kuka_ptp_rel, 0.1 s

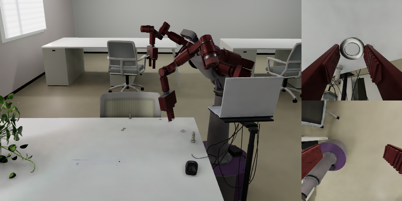R joints 81 24 -10 -117 118 104 56, 289 -415 283, 2 3 -100, -5 -100 -3, 92. L joints 122 -71 -139 -99 -110 66 -21, 404 245 103, -15 17 -97, -72 -70 -1, 35. Camera 1087 1738 816, -32 -88 -34, -94 34 0

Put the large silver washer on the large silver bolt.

L: PTP_REL {A1 -1.26, A2 2.93, A3 1.78, A4 -3.35, A5 2.00, A6 0.00, A7 2.76}
L: GRIP(23.6)
